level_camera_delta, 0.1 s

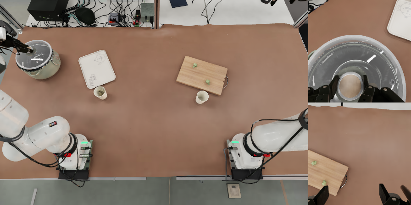R 607 540 707, 3 100 9, 100 -4 8, 89. L -846 842 698, 27 91 31, 72 1 -69, 48. Camera 1037, -1 94 35, 100 1 0

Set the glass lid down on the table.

L573454502498501499459
